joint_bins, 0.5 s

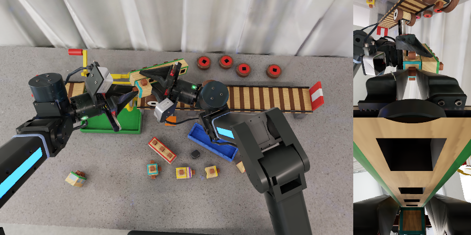R joints 23 143 77 79 -48 -63, 469 90 251, 31 94 14, -24 22 -95, 31. L joints 1 104 54 15 59 26, 421 113 267, 45 -84 -30, 86 49 -10, 13. Camera 150 3 845, 33 1 -94, -1 -100 -1

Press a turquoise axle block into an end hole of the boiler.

128 128 128 128 128 127 1 129 132 124 144 135 119 0
